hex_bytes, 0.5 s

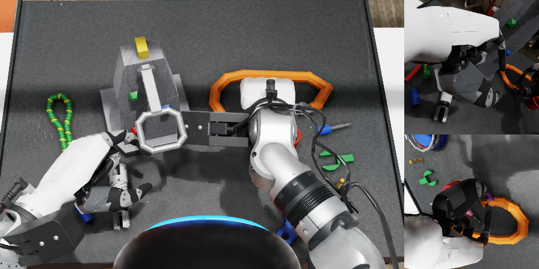R 95 827 403, -12 99 0, 9 1 100, 34, tips 5 75 184, -5 127 180, -14 82 116, -32 84 115, -51 89 116. L -55 730 284, 90 41 14, 4 25 -97, 37, tips -3 -71 184, -12 -126 180, -21 -81 116, -38 -83 114, -56 -87 113. Camera 861, 3 91 42, 100 -3 0

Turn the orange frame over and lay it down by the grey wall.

82780482E810825837AD78008008008008008008008008008008008008008008008008008008008008008A1800800800800800800800800800800800800800800800
